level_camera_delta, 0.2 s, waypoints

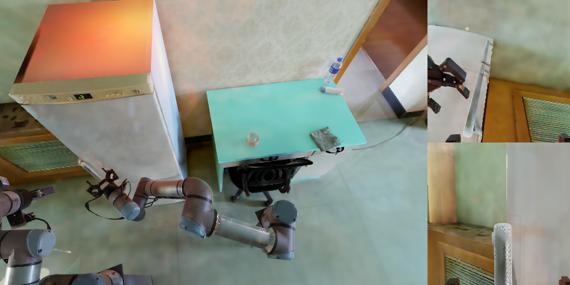R -610 1124 459, -76 10 64, 65 2 76, 88. L -685 897 289, -14 88 45, -95 1 -32, 87. Camera 1331, 0 86 50, 100 0 0

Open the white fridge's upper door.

R498509500503501500500
